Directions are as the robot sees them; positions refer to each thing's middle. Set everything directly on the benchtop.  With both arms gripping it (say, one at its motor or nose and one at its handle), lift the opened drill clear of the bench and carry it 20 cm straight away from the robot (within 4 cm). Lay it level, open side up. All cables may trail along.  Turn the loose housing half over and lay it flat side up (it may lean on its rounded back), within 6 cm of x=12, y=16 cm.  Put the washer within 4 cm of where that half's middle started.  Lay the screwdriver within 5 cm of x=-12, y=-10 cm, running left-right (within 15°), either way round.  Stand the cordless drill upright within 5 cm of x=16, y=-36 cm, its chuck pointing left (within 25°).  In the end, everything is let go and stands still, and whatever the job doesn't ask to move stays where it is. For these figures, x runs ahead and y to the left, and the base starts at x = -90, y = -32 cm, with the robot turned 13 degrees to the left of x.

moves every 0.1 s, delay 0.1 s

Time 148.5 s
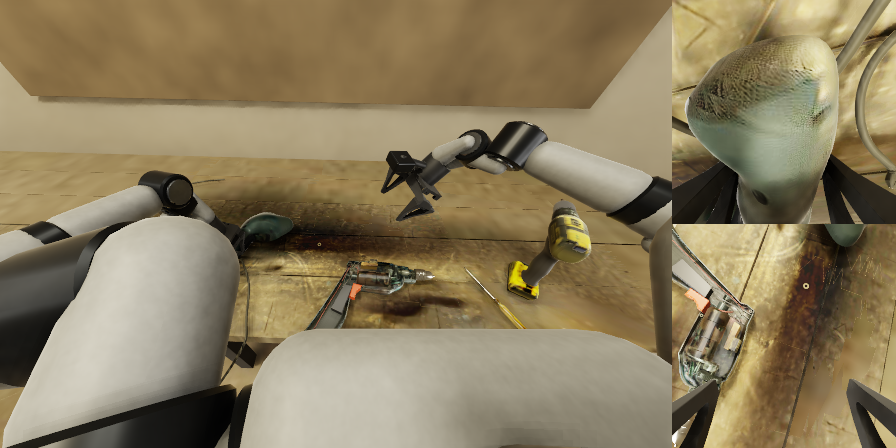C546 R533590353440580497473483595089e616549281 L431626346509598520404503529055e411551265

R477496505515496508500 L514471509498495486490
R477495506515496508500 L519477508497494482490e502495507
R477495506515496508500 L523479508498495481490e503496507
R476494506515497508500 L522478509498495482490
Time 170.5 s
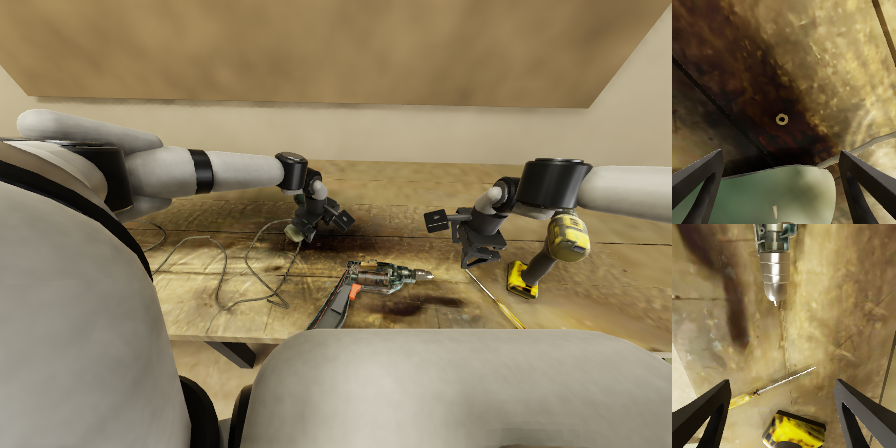C546 R575607329500600499511501599071e618521264 L489624359498600498441498419081e437534297

R500498499e497493499 L501502501
R499497500 L501502501
R497497501 L500502501
R498498500
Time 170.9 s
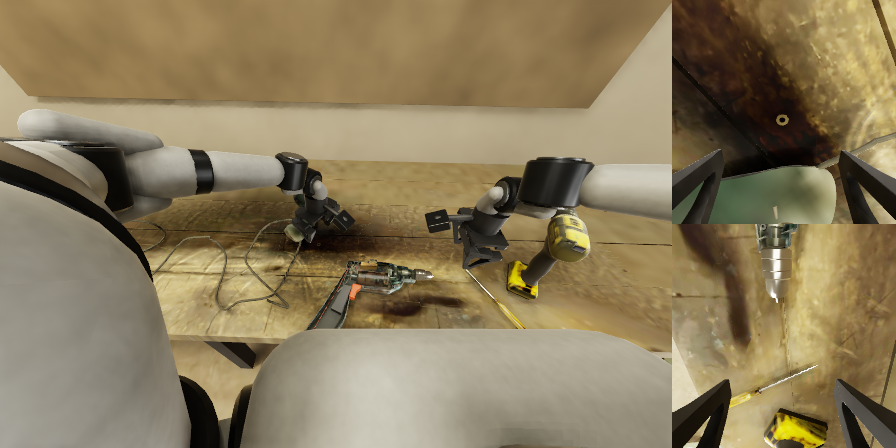C546 R575607328500600499511501599071e617520264 L489624360499600498441498419081e437534297

R498498500
R499498500
R499498500
R499498500
R499498500
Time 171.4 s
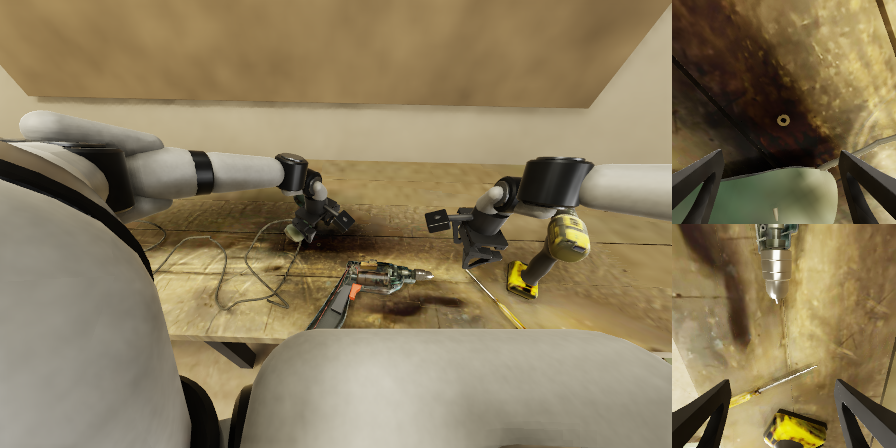C546 R575607328500600499511501599071e617520264 L489624360499600499441498419081e437534297

hold
hold
hold
L501502499501500500460
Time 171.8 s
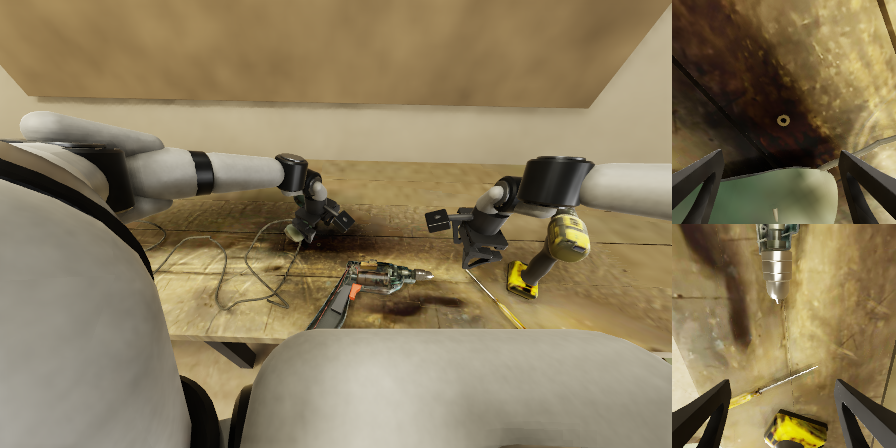C546 R575607328500600498511502599071e617520264 L489625360499600499442498419081e437534297

L500505499501500500460
L501507498500500500465
L502507499499500499485
L502506499
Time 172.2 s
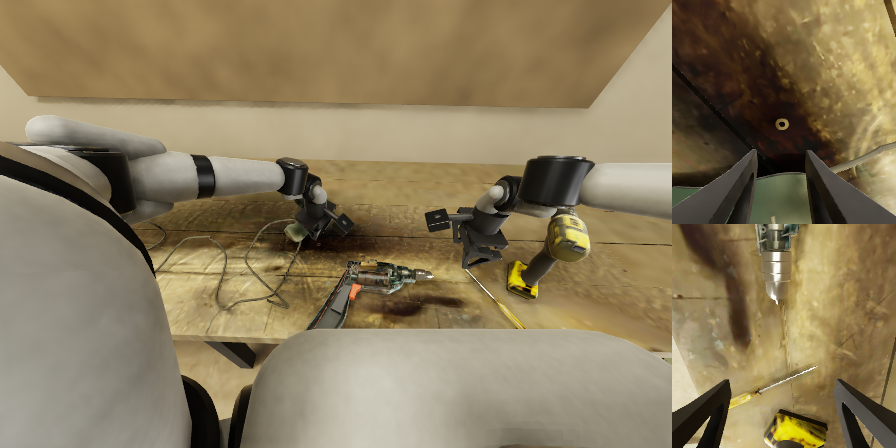C546 R575607328500600498511502599071e617520264 L489627359499600499442499419033e437535297

L500506499
L501505500
L501506500
L502507499
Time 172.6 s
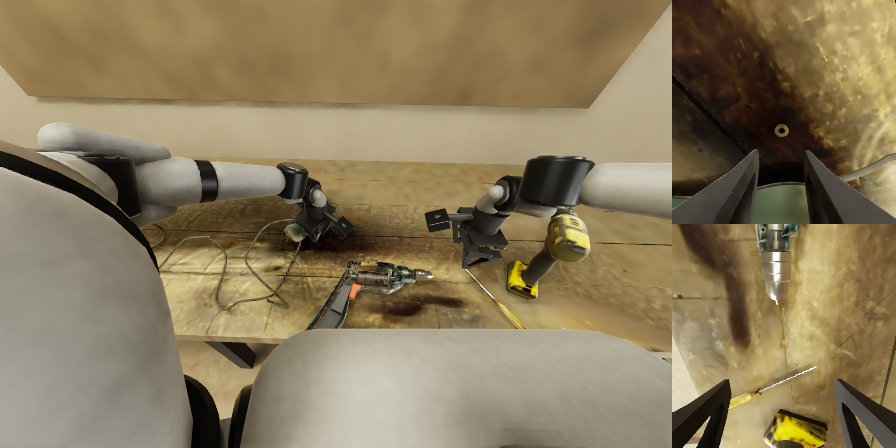C546 R575607328499600498511502599071e617520264 L488630360499600499443499418031e437537297

L502507498
L502506498
L501504499
L501505499
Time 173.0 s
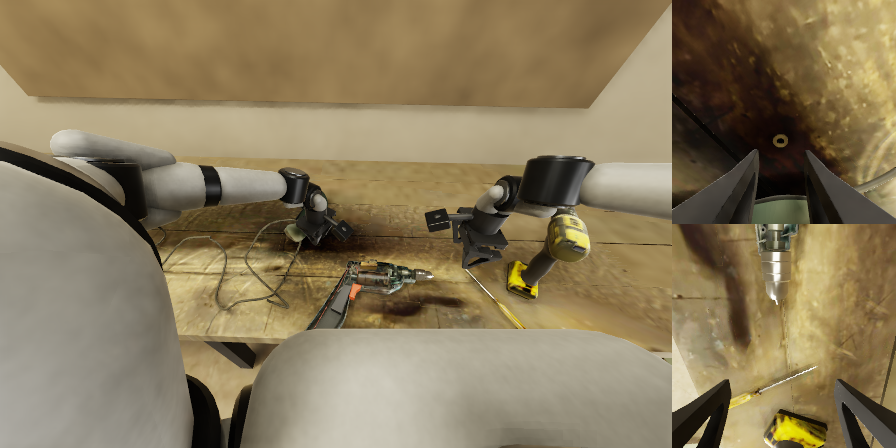C546 R575607328499600498511502599071e617520264 L488633359499600499442499418031e438539298

L501506500
L502506499
L502504499
L502502499
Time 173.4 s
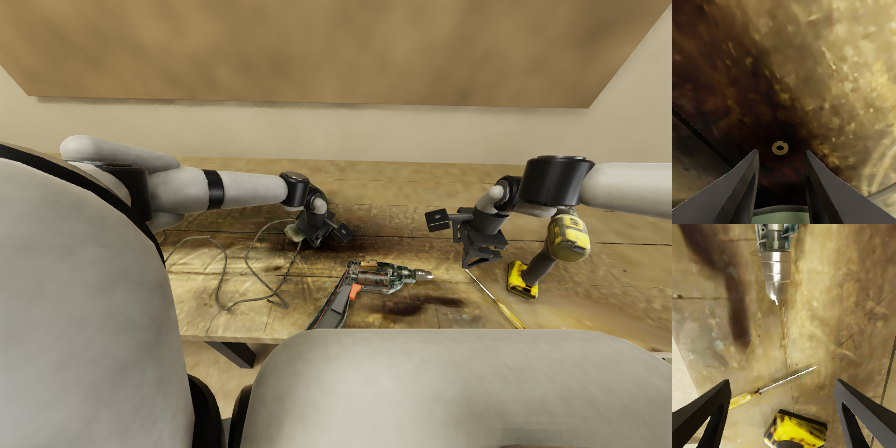C546 R575607328499600498511502599071e617520264 L488635359499600499443499418031e438540298

L501503499
L501503500
L501503499
L502503499
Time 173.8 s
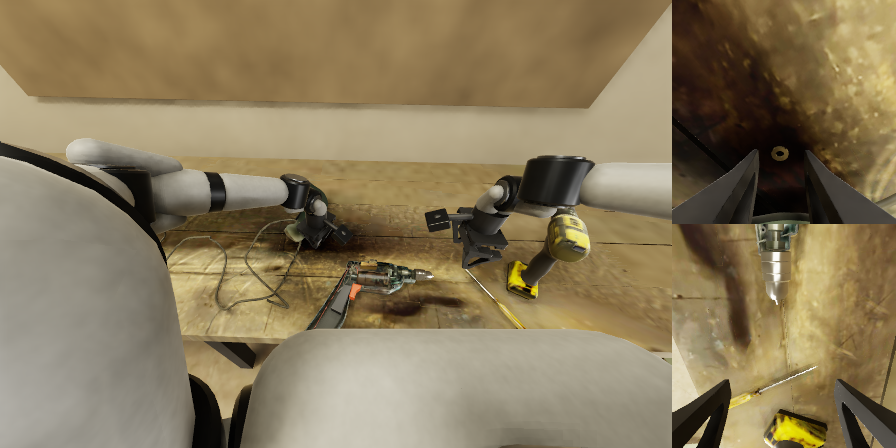C546 R575607328499600498511502599071e617520264 L488637359499600499443499418031e438541298

L501503499
L502504499
L500500500
hold
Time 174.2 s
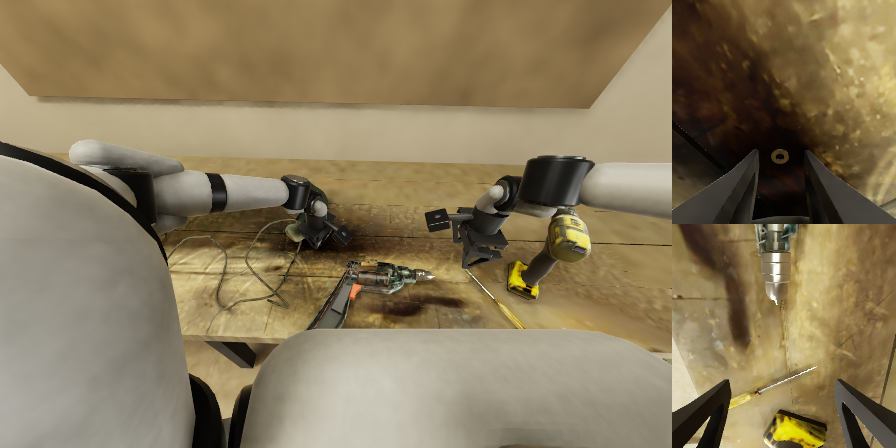C546 R575607329499600498511502599071e617520264 L488637359499600499442499418031e439542298

hold
hold
L500500500500500500469
L500500500500500500469
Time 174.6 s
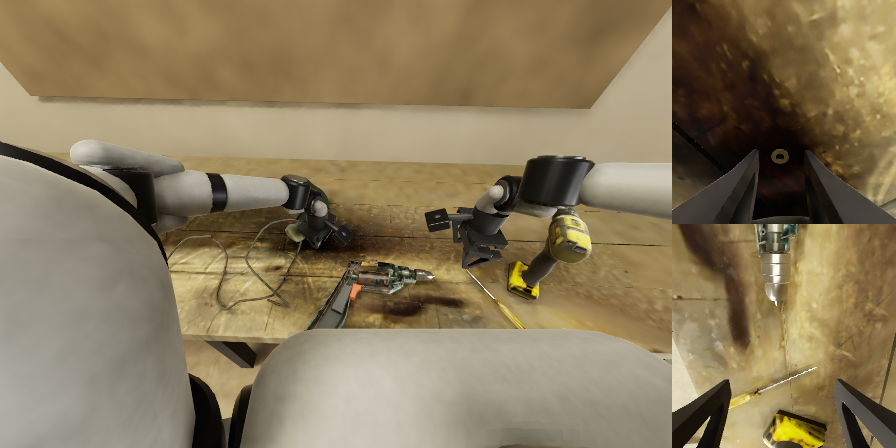C546 R575607328499600499511502599071e617520264 L489637359499600500442499419025e439542298

L499500499499500500483
L499500498499500500491
L499500498499499500491
L499500498499499500491
L500500498
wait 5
L500476499500507500491
L500452499500514500491
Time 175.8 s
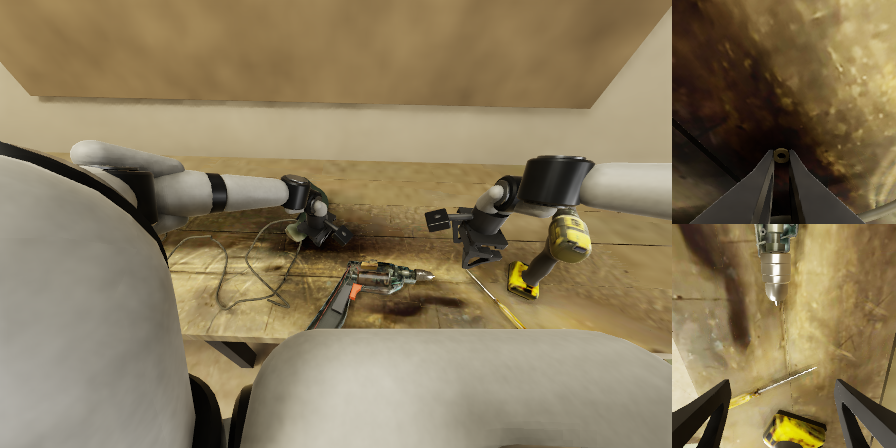C546 R575607328499600498511502599071e617520264 L489637359500600499441499419010e438540298

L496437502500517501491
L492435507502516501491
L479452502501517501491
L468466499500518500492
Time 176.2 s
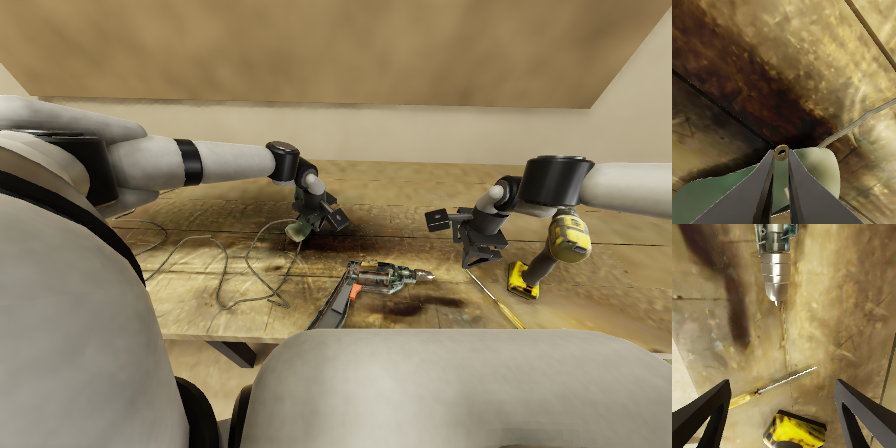C546 R575607328499600498511502599071e617520264 L488617359500600499424499436005e435530294

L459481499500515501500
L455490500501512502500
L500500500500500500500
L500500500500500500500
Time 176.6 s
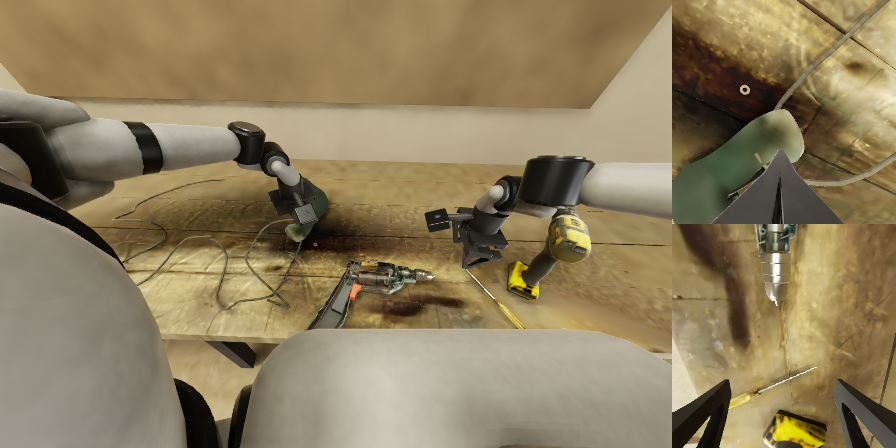C546 R575607329499600498511502599071e617520264 L474611358498600499414498450000e431526289

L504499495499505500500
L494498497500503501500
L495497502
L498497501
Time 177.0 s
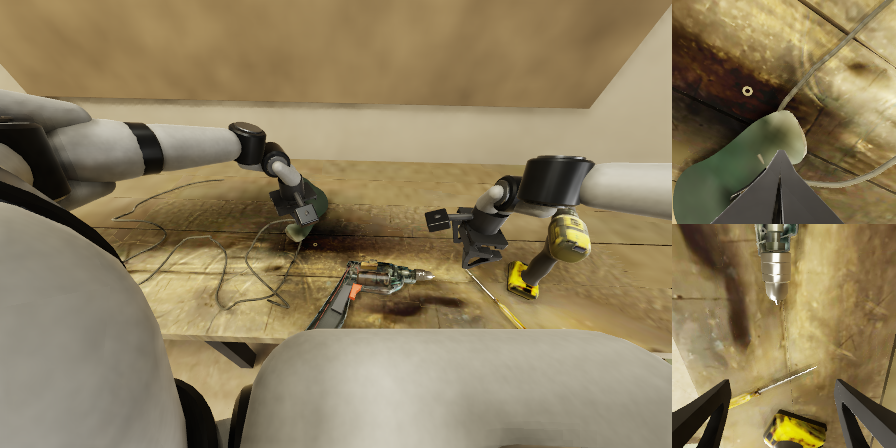C546 R575607328499600498511502599071e617520264 L475612357499600498412498452000e431526290

L499497501
L499497501
L506503502500492500540
L513509503501483500540
L520513500500481500537
L525514499500482499517
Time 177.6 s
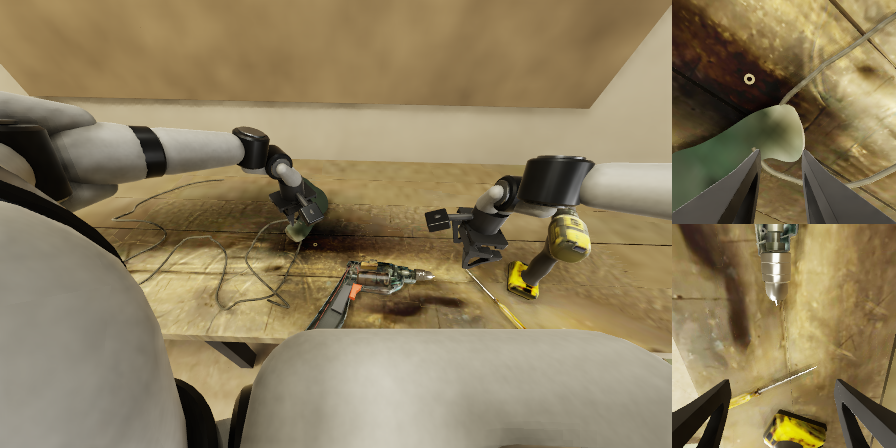C546 R575607328499600499511502599071e617520264 L476614359498600500422498438035e431527290

L521512501500483499505
L517512500500486499500
L514509499500490499500
L510508498500496499500
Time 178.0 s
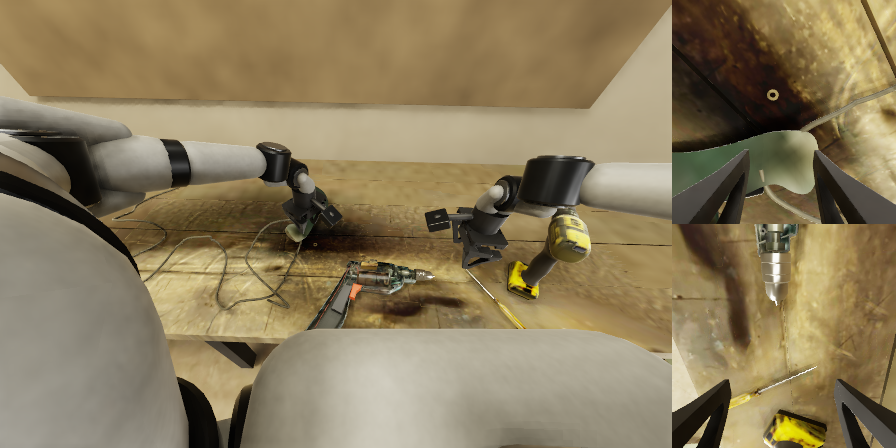C546 R575607328499600498511502599071e617520264 L482619360498600500438498421045e434530293

L506507499
L504508499
L502508500
L502507500
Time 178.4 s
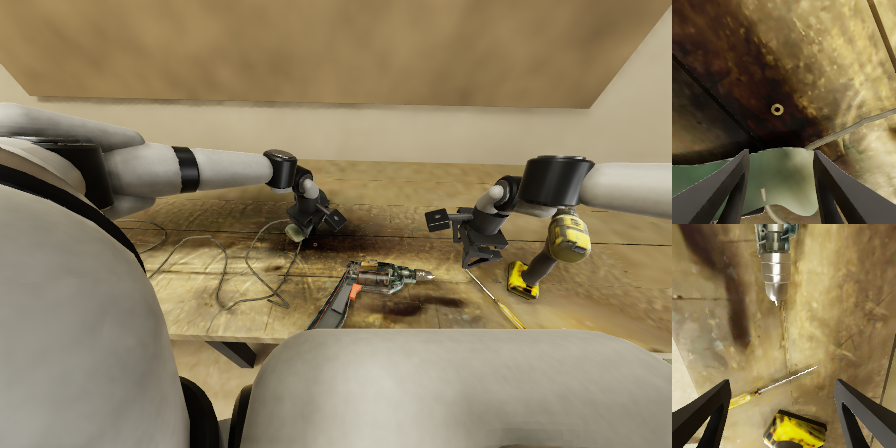C546 R575607328499600498511502599071e617520264 L484623359498600500440499420045e434532294

L502507500
L502506500
L502503500
hold
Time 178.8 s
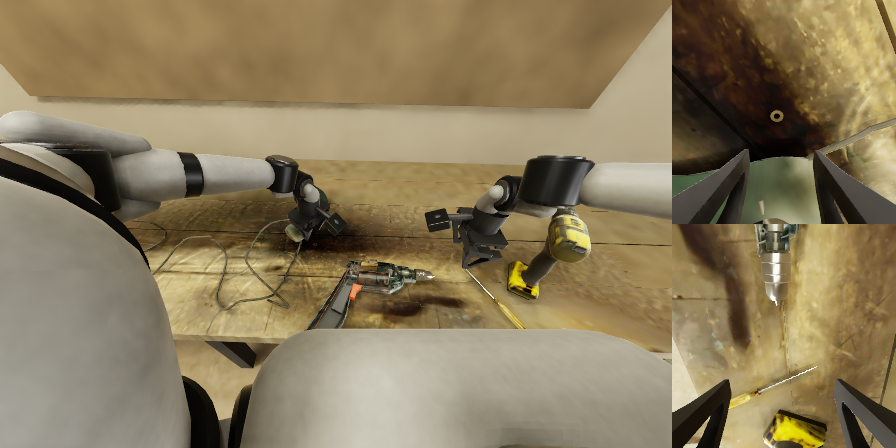C546 R575607328499600498511502599071e617520264 L484626359498600499440499420045e435534295

L502498500
L502498500
L502498501
L502498501
L502498500
L502498500
L502498501
L501498501
L502498500
L502498501
L502498501
L502498500
L502498501
L502498500
L502498500
L502498501
L501498501
L502498500
L502498500
L502498501
L501498501
L502498500
L502498500
L503501500500501500487
L503504500500500500487
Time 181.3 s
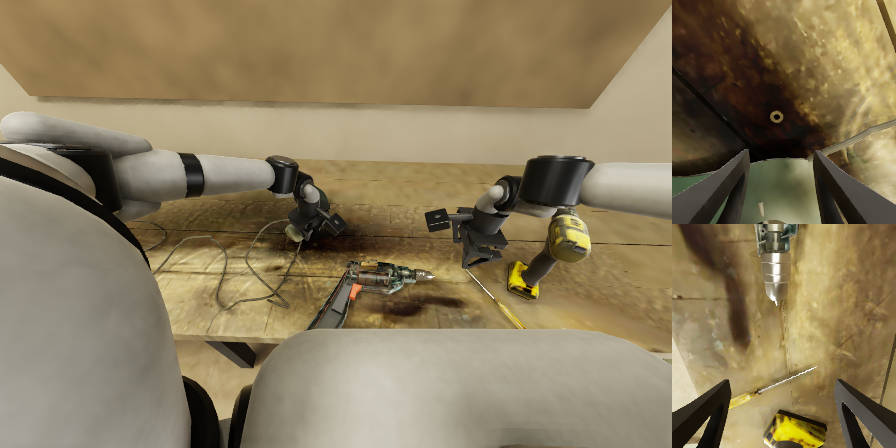C546 R575607328499600498511502599071e617520264 L484626359498600499440499420042e435534295

L504506499500500500493
L504507499
L504507500
L505506500
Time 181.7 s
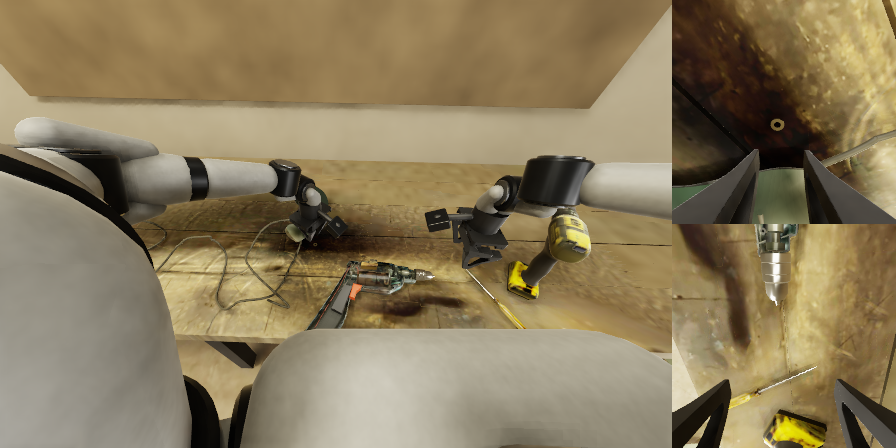C546 R575607328499600498511502599071e617520264 L485628359498600499440498420031e436535296

L505506499
L504506500
L504506500
L503506500
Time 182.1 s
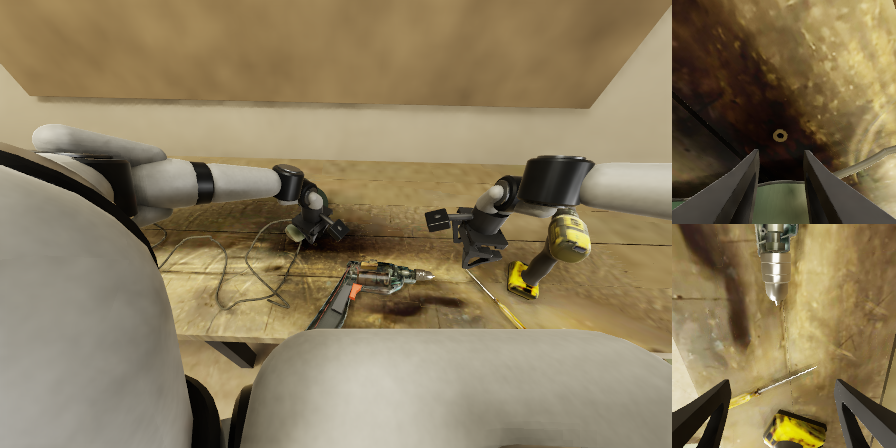C546 R575607328499600499511502599071e617520264 L486631359498600499440498420031e436537296

L503506500
L502507500
L502507500
L502506499
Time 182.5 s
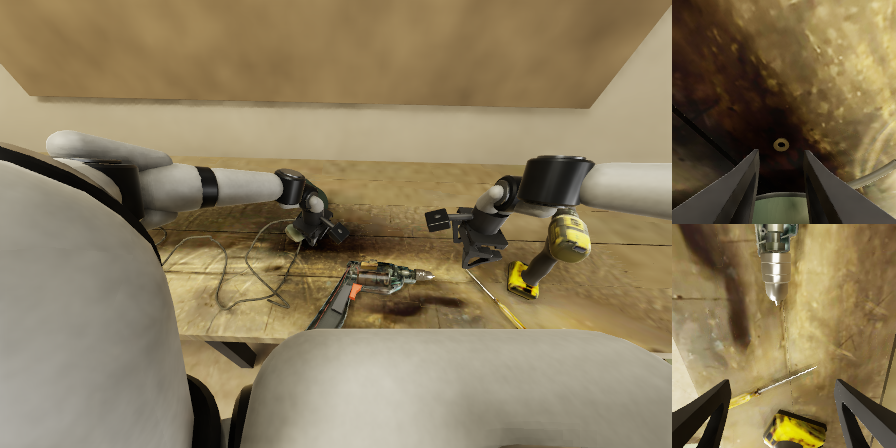C546 R575607328499600499511502599071e617520264 L486634359498600499440498420031e437539297

L502504500
L501503500
L502503501
L502503500
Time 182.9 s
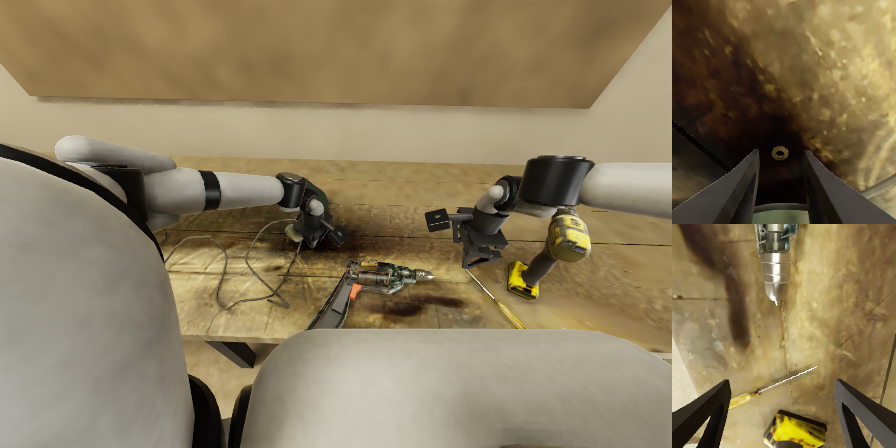C546 R575607328499600499511502599071e617520264 L486636359498600499440498420031e437540297

L502503500
L502503500
L502503500
L500500500
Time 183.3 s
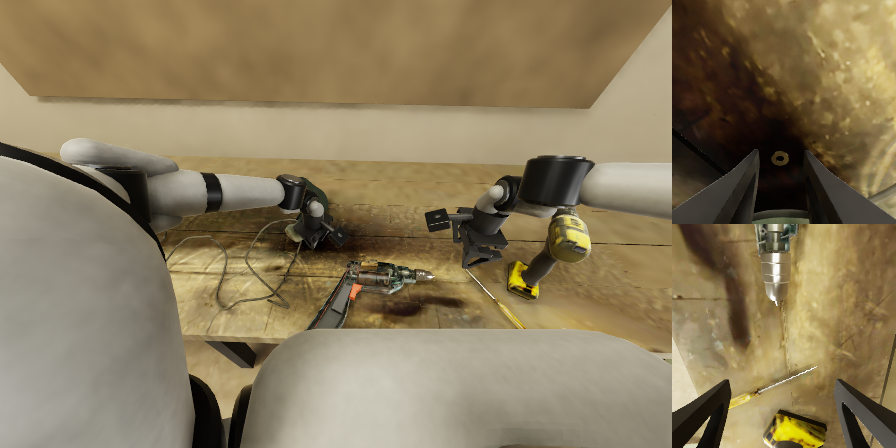C546 R575607328499600499511502599071e617520264 L486637359498600499440498420031e438541298

L500500500
L500499499
hold
L501498498
L501497498
L500497499
L500498499
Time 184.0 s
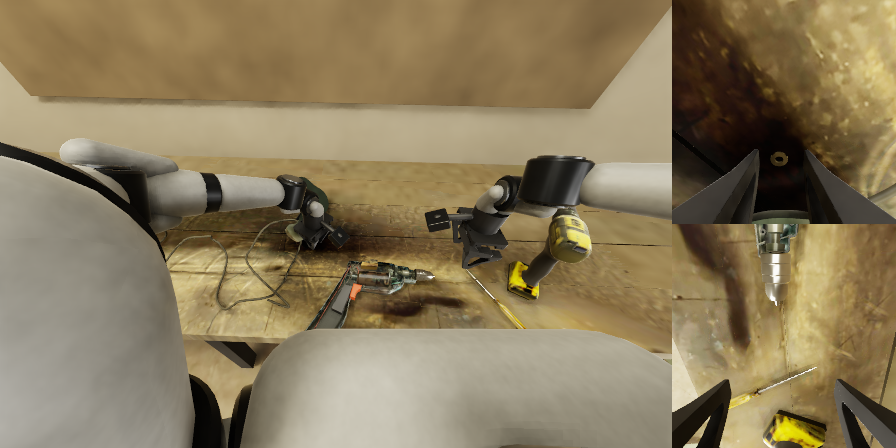C546 R575607328499600499511502599071e617520264 L486637359498600499440498420031e437541298

L501498499
L500499499500500500496
L500500499
L500500499500500500491
L500499500500500500491
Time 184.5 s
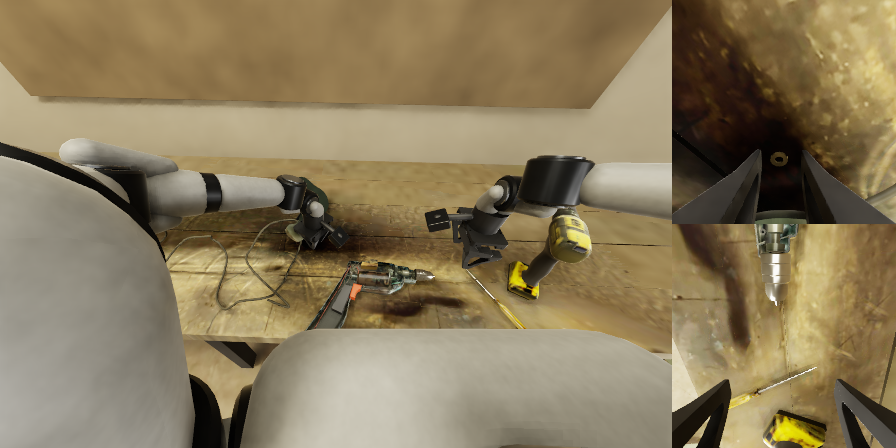C546 R575607328499600499511502599071e617520264 L486637359498600500440499420026e437541297

L500499500500500500491
L501499499500500500491
L500499499500500500492
L500499499500500500494
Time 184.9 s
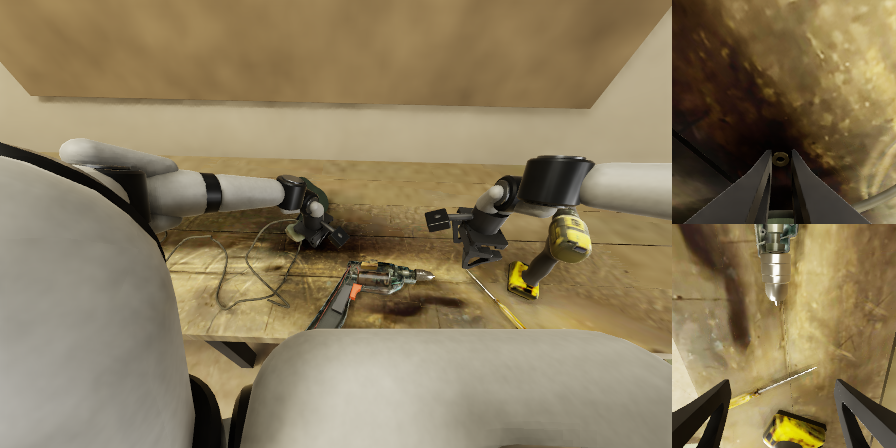C546 R575607328499600499511502599072e617520264 L486637359498600500440499420012e437541297

L500499499499500500495
L500499499499500500495
L500499499500500500495
L500499500500500500506
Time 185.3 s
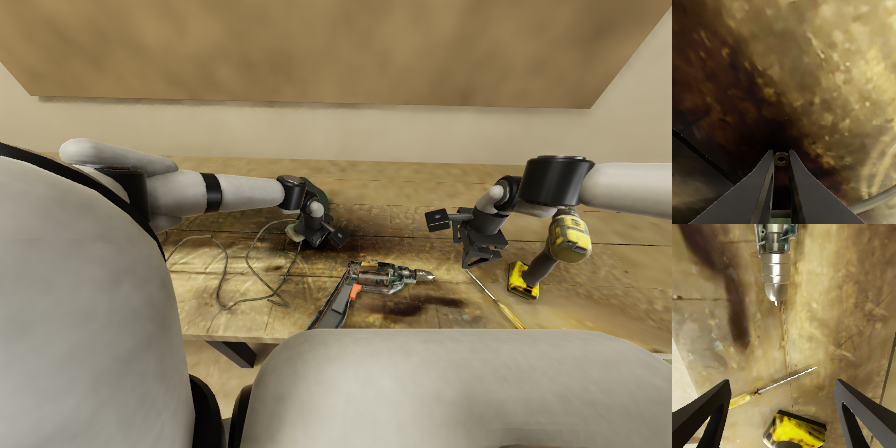C546 R575607328499600499511502599072e617520264 L486637359498600500440499420010e437541297

hold
hold
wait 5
L500475500500507500500
L500450500500514500500
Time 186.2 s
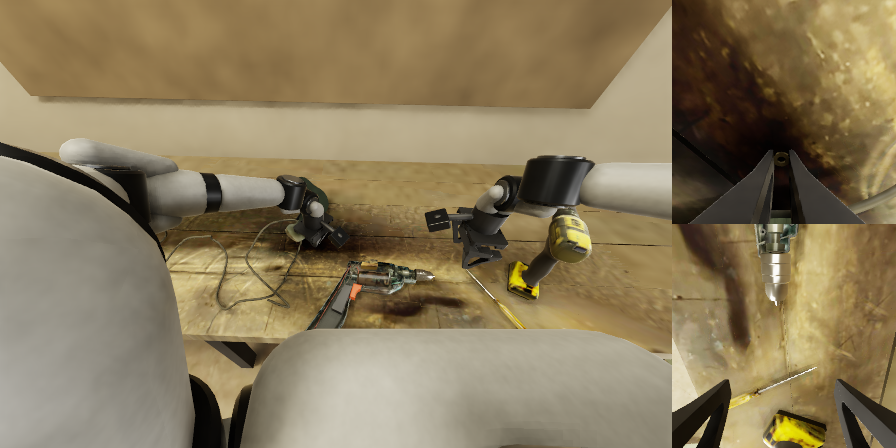C546 R575607328499600499511502599072e617520264 L486637358498600499438498421010e437539297

L496436503501517500500
L493436507502516500500
L478454502501517501500
L468467500501518501500
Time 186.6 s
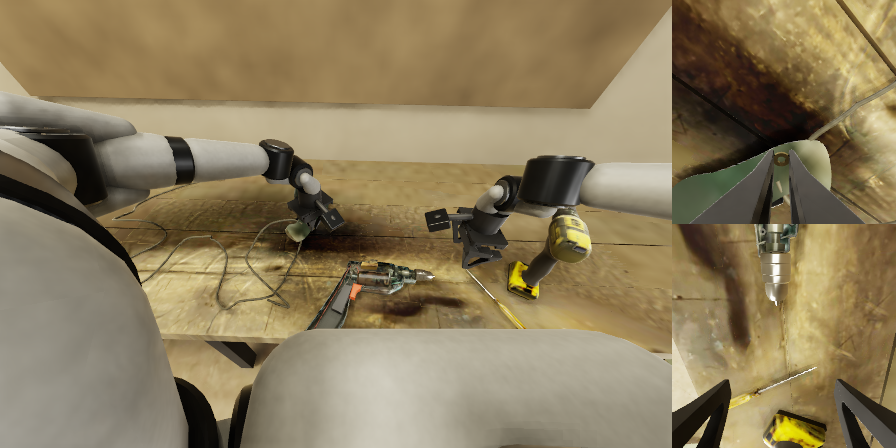C546 R575607328499600499511502599072e617520264 L485616358499600499422499438010e434529293

L459482500500515501500
L457491501500512501500
L460494501501511500500
L477496500501507499500
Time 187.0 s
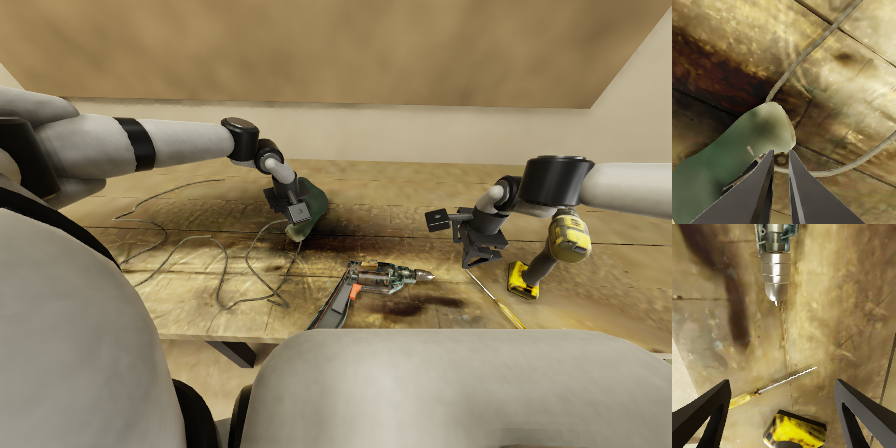C546 R575607328499600499511502599072e617520264 L470610357498600499410498456010e430525288

L476498500501507500500
L471498500501511499500
L464497501500511499500
L471498500500506500500
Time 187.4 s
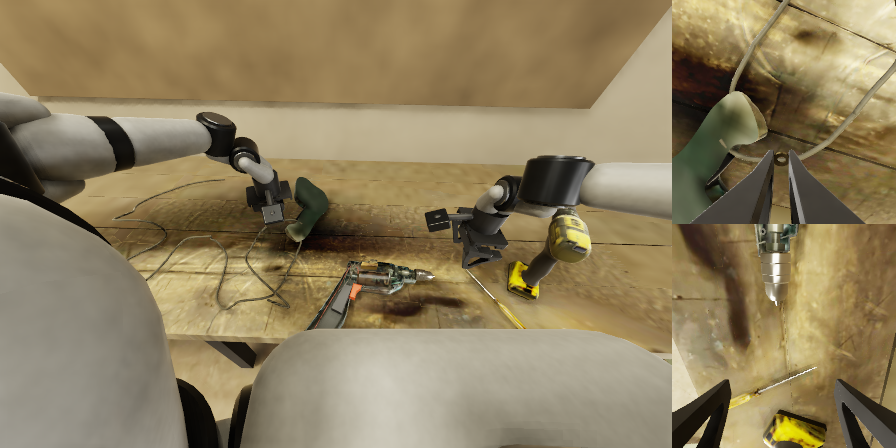C546 R575607328499600499511502599072e617520264 L459609357498600500405498469010e428525286

L475498499500508500500e494506497
L472498499500512499500
L465500499500512499500
L473502497499506500500
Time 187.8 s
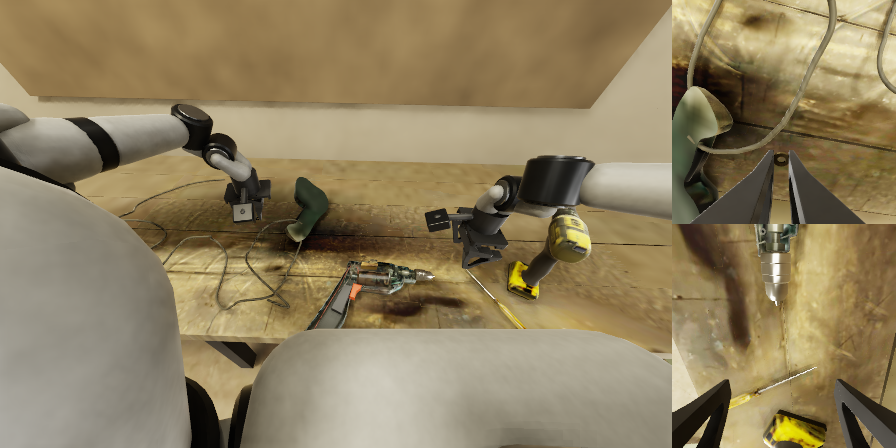C546 R575607328499600499511502599072e617520264 L447608357498600500401498483010e426528286

L480508498500505499500
L479513500501508499500
L485527498499506499500
L495537495
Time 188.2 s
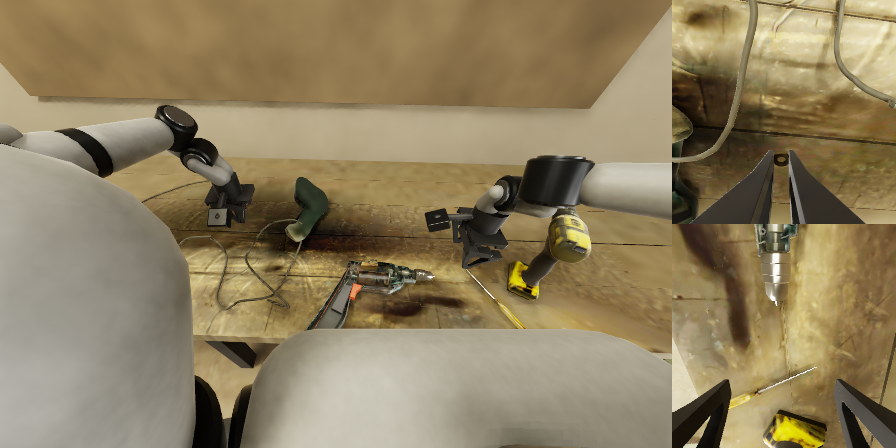C546 R575607328499600499511502599072e617520264 L436612357498600501400498492010e424533286

L503537496
L505531499
L505521502
L505516503
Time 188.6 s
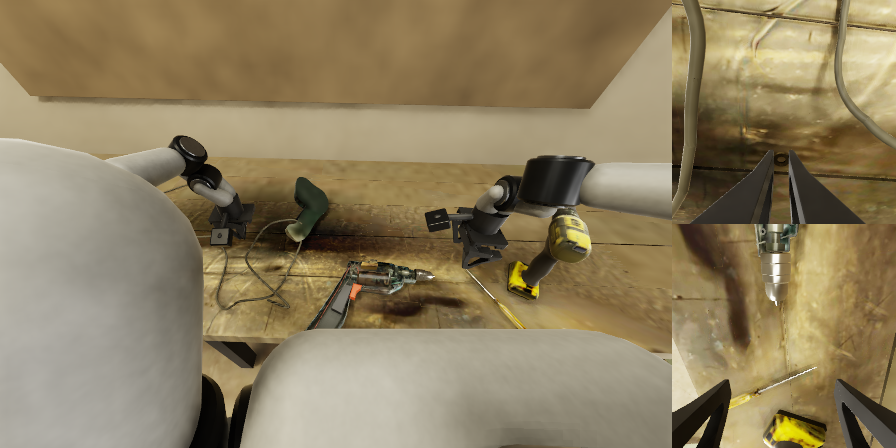C546 R575607328499600499511502599072e617520264 L435626355498600498400498493010e424541287

L504513503
L504511503
L503509502
L503507502e502499502
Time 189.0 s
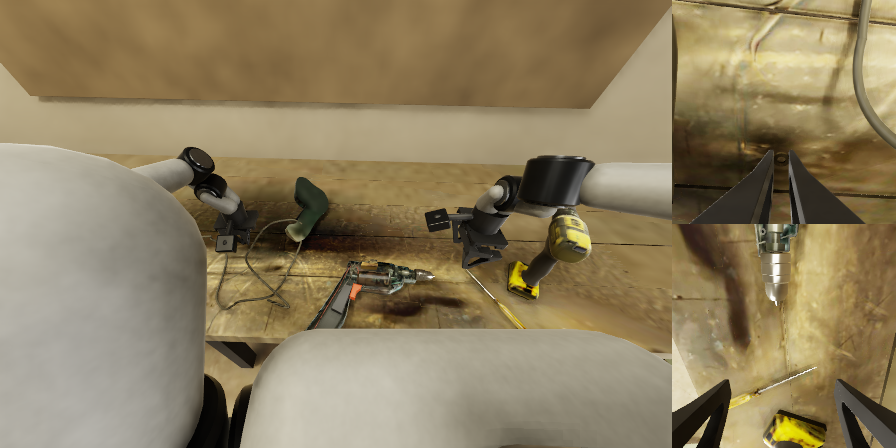C546 R575607328499600499511502599072e617520264 L435632355498600499400498494010e424545288

L502505503e502498502
L502504502
L502501504
L503502504
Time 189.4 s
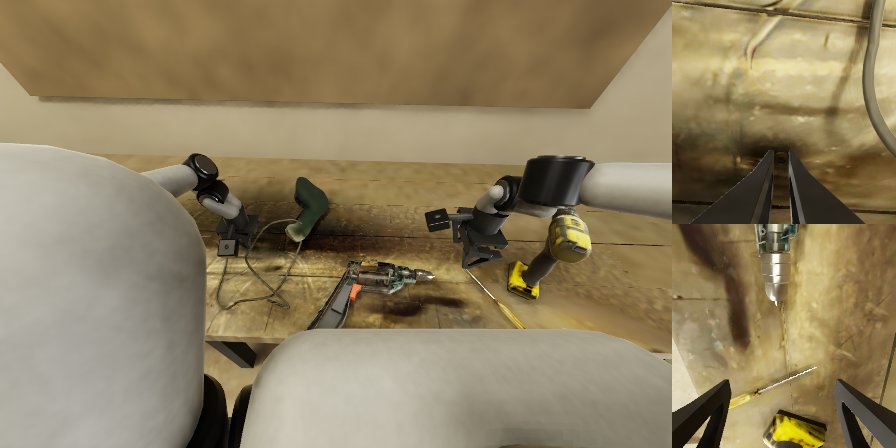C546 R575607328499600499511502599072e617520264 L435635355498600498400498494010e425546288

L502503503
L503502502501500499518
L502499503501499499518
L502498503501500500512
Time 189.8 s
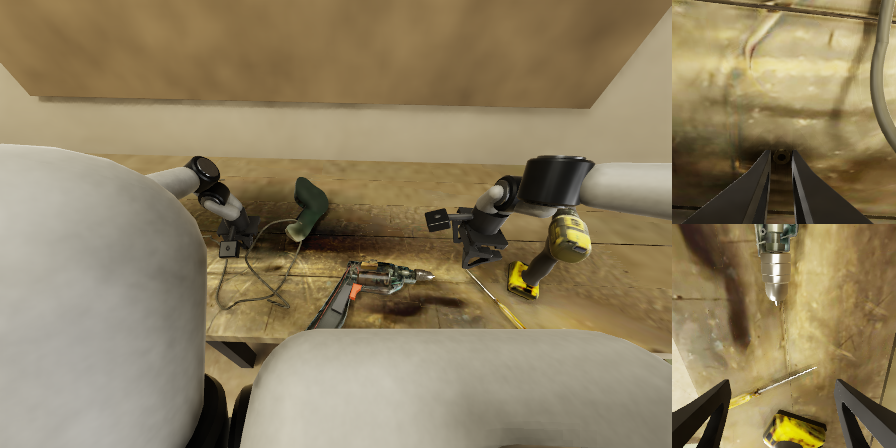C546 R575607328499600499511502599072e617520264 L436637355498600499400498493020e425547289

L502497503
L502497503
L502497503
L502497502
L502497502
L502497503
L502497503
L501497503
L502497503
L502497502
L502497502
L502497503
L502497503
L502497502
L502497502
L502497503
L502497503
L501497502
L502497502
L501497502
L502497503
L502497503
L501497502
L501497502
L501497502
L502497502
L502497503
L502498502
L501498501
L501483502501501500500
L501468502501503500500
L499457504501504500500
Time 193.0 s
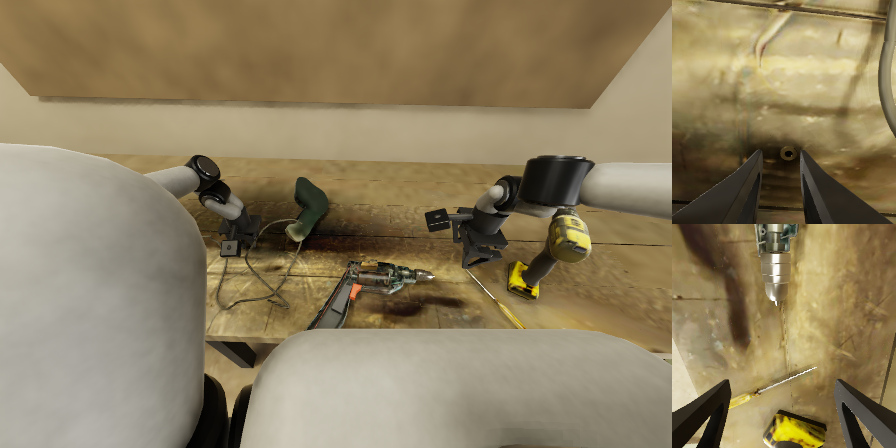C546 R575607328499600499511502599072e617520264 L437634355499600499400499494026e425546288

L496468503
L498470501501502501500
L501466498500504501500
Re496492501 L501459499500505501500
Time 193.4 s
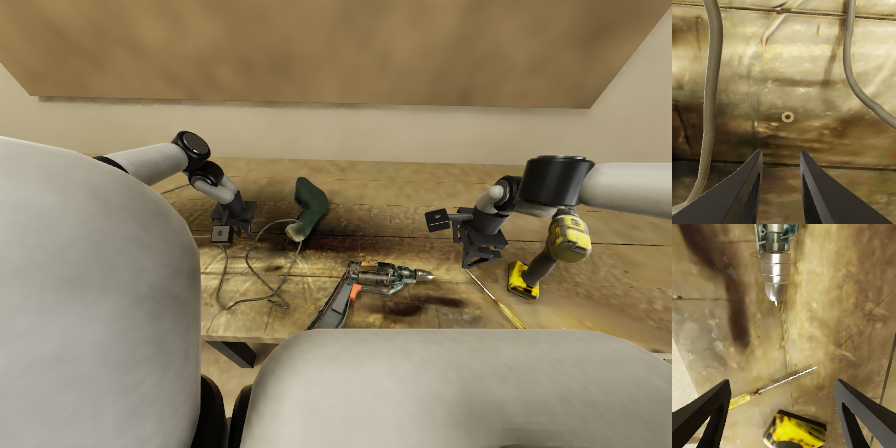C546 R575607328499600499511502599072e617520264 L437622355500600499400500498026e424538287

Re495491501 L507461496502506501540
R499498501 L515467488501507501540
R499497503 L511481489500504500540e500479492
L513492488501504501529
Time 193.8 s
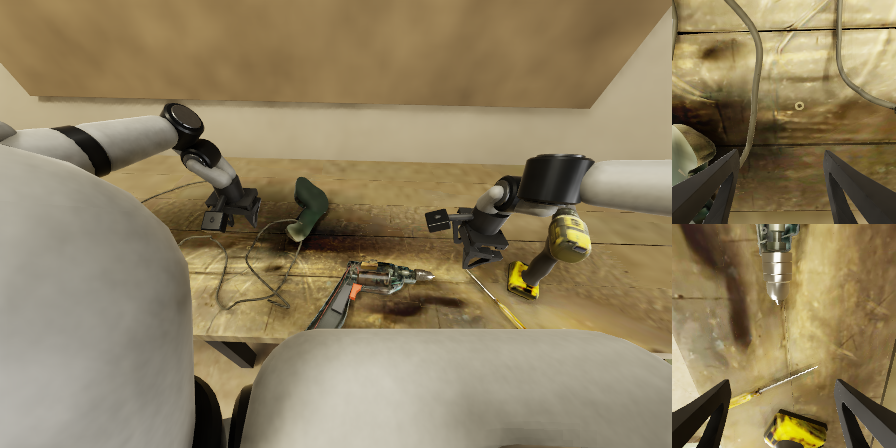C546 R575607328500600498511502599072e616518264 L441609352500600499400500506065e424530284

L520496483502505500517
L526497479500507500506
L523498480501506501500
L523499480501505501500
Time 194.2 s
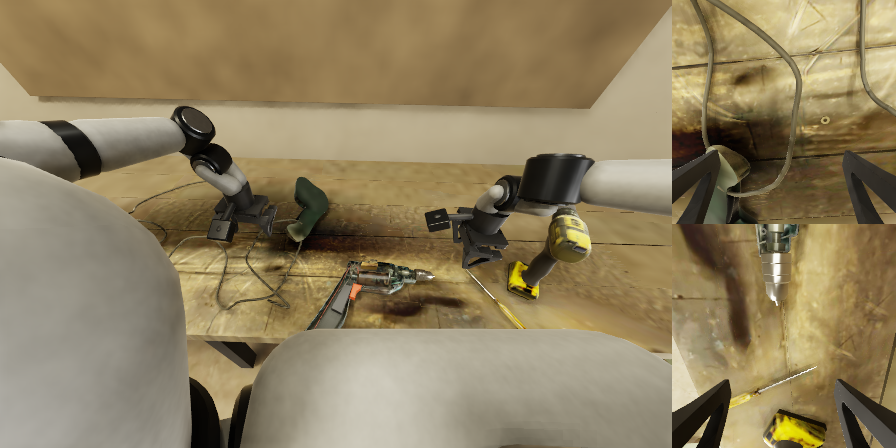C546 R575607328500600498511502599072e616518264 L450609345500600499401500514086e423526280

L526500476500506500500
R493501501e495496506 L526501478501506500500
R486503501e494498512 L526500478501506500500
R481504501 L525501477501506501500
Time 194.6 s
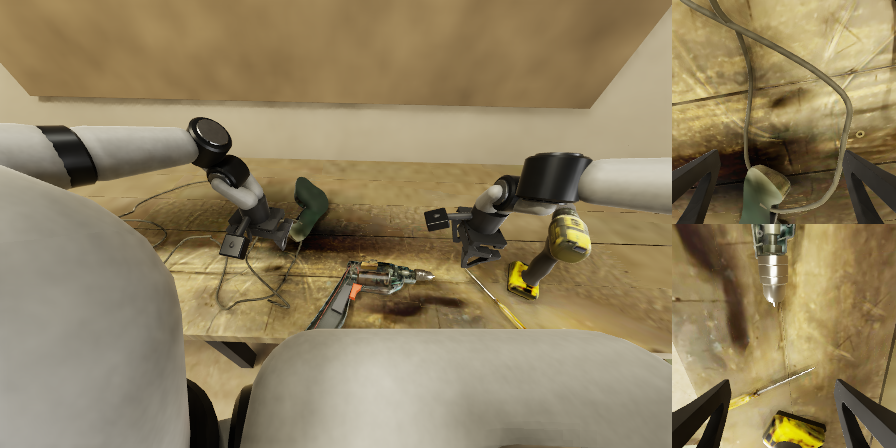C546 R574607329499600499512501599072e615517265 L461610336500600500403500522086e422523277

R481503501 L525501478501506501500
R482505499 L527501477500506500500
R481505499 L526501478500506500500
R479505498 L527501477501506500500
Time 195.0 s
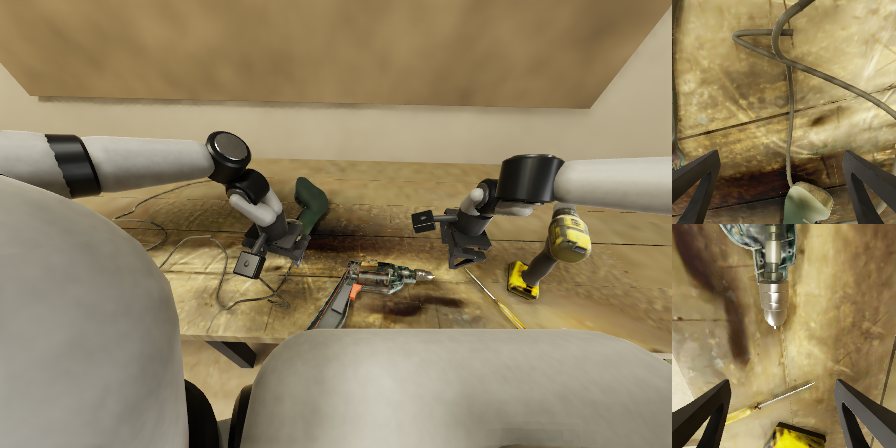C546 R568609329500600499512501599072e614519270 L472612326500600500405500530086e422523276

R478505498 L528501477501506500500
R479505498 L527501477500506501500
R479505498 L527502478500507501500
R479505498 L530501477501507500500
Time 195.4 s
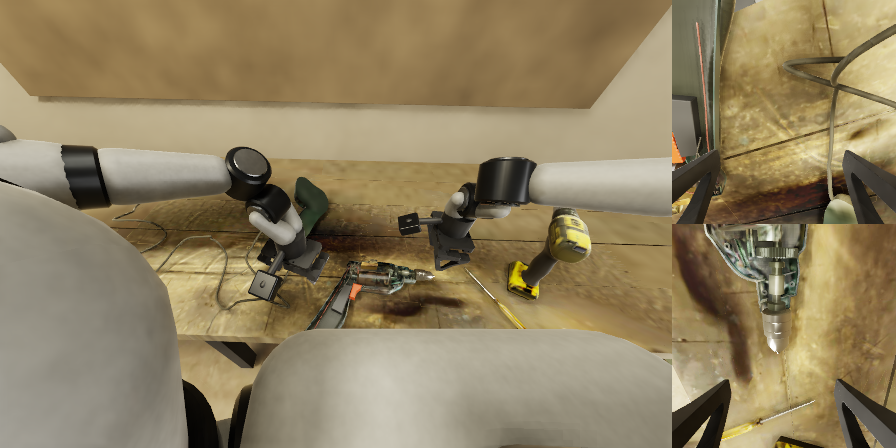C546 R561611330500600499512501599072e612522276 L482614317499600500407499538086e422523276

R480504498e492503515 L527501478501506500500
R486503498e493500510 L517500487501504500500
R492502500 L514500490500504500500
R494502500 L513500490500503500500
